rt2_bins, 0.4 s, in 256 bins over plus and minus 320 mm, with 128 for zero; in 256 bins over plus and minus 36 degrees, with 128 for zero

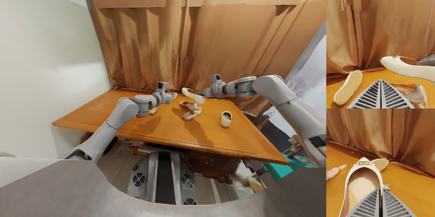R 446 -241 343, 81 34 -48, 39 -92 0, 2. L 398 -52 354, 83 -52 -20, -53 -85 0, 0. Base. Camera -238 26 635, 84 -1 -55, 1 -100 3

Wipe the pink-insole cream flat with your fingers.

0 128 128 128 128 128 128 255 128 128 128 128 128 128 255 127 129 120
